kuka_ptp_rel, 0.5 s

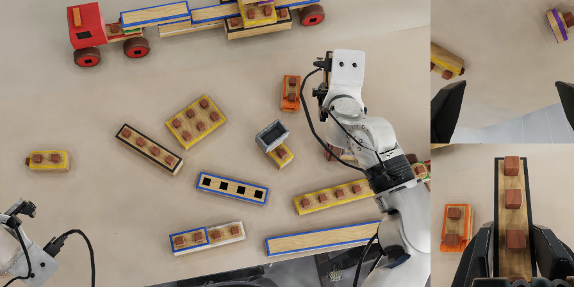R joints -66 -54 43 27 97 45 -42, 431 -231 83, 65 -15 -75, -19 -98 3, 31. L joints -111 114 -110 -15 25 -32 -59, 234 328 112, 31 24 -92, -66 75 -3, 80. Camera 70 17 929, 31 -3 -95, -10 -100 0

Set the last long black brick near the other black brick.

R: PTP_REL {A1 -5.36, A2 5.47, A3 -1.84, A4 -1.74, A5 2.18, A6 6.77, A7 -4.19}
R: GRIP(0.0)
